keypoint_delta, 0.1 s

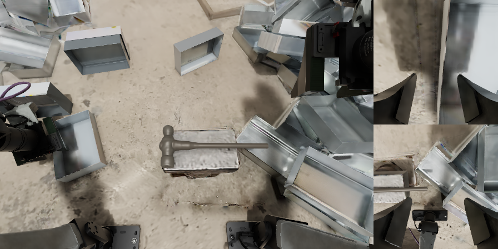R 262 257 202, 0 89 45, 100 0 0, 87. L -412 525 158, -14 94 32, 90 -1 43, 67. Camera 559, 2 90 44, 100 -2 0

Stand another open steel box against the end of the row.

R500500500 L505511500503502499494499496
